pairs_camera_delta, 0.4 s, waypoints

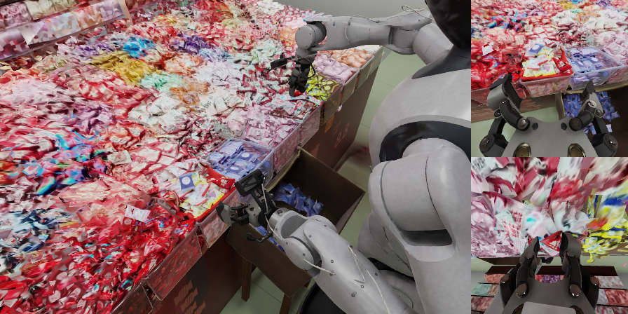R 246 -268 1273, -12 70 71, 70 -45 56, 40. L 2 104 821, -65 -31 70, 74 -47 48, 121. Camera 882, 0 -73 -69

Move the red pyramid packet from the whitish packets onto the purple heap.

R: position x=+0 y=+1 z=+0 grip=-40
